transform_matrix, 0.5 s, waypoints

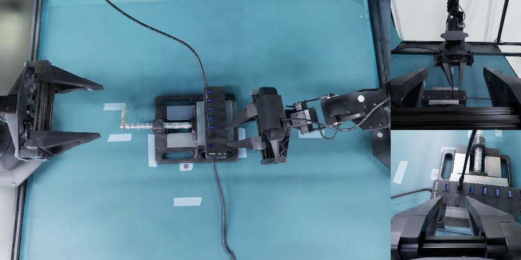R -2 -57 95, -8 82 -56, 99 12 2, 29. L -1 177 296, 0 -100 -4, -100 0 2, 70. Camera -149 -3 799, 22 4 -98, -1 -100 -4
right matrix: -0.082 0.993 -0.084 -0.002 0.559 0.115 0.821 -0.057 0.825 0.020 -0.565 0.095; gripper: 0.029
left matrix: 0.020 -1.000 0.003 -0.001 -0.037 -0.003 -0.999 0.177 0.999 0.020 -0.037 0.296; gripper: 0.070

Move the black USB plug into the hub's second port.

right matrix: -0.067 0.995 -0.074 0.004 0.536 0.098 0.838 -0.063 0.841 0.016 -0.540 0.111; gripper: 0.030
left matrix: 0.019 -1.000 0.002 -0.002 -0.036 -0.003 -0.999 0.177 0.999 0.019 -0.036 0.296
